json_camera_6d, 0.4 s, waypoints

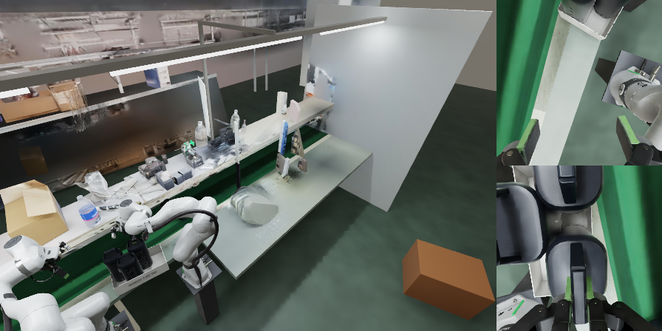R -753 494 1544, -14 81 56, -52 -54 66, 17. L -995 575 1250, 7 72 70, 90 26 -35, 91. Camera 1635, 0 -80 -60
{"right": {"position": [-0.753, 0.494, 1.544], "rotation": [-0.846, 0.201, -0.494, -0.515, -0.545, 0.662], "gripper": 0.017}, "left": {"position": [-0.995, 0.575, 1.250], "rotation": [0.433, -0.648, 0.626, 0.899, 0.259, -0.353], "gripper": 0.091}}

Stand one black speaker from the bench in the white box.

{"right": {"position": [-0.749, 0.508, 1.550], "rotation": [-0.838, 0.187, -0.512, -0.523, -0.542, 0.658], "gripper": 0.000}, "left": {"position": [-0.995, 0.574, 1.250], "rotation": [0.434, -0.648, 0.626, 0.898, 0.258, -0.356], "gripper": 0.091}}
